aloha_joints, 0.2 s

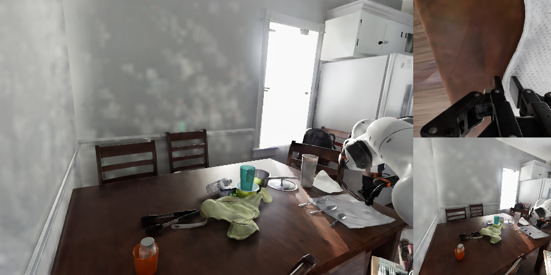R joints -59 71 -35 -63 35 131 -52, 781 103 18, 13 -11 -98, -75 64 -17, 16. Camera -576 183 574, 78 59 -21, 61 -79 3
[-1.025, 1.246, -0.614, -1.106, 0.607, 2.290, -0.903, 0.18]

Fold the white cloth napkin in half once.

[-1.026, 1.243, -0.614, -1.110, 0.607, 2.290, -0.906, 0.00]
